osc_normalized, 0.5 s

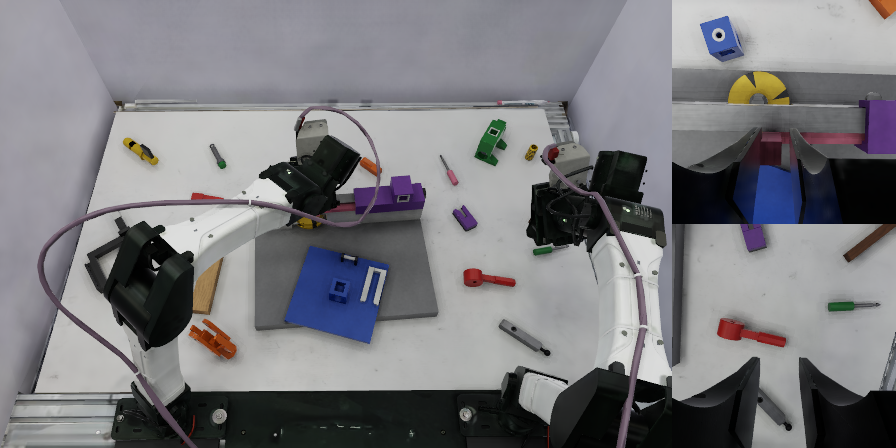R 278 -349 200, 63 13 -77, 19 -98 -1, 30. L 388 48 149, 72 4 -69, 9 -99 4, 22. Camera -168 9 954, 52 0 -86, -1 -100 0

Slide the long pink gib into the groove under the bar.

[0.000, 0.000, 0.000, 0.000, 0.000, 0.000, 0.32, 0.006, -0.078, 0.003, 0.000, 0.002, -0.004, 0.52]
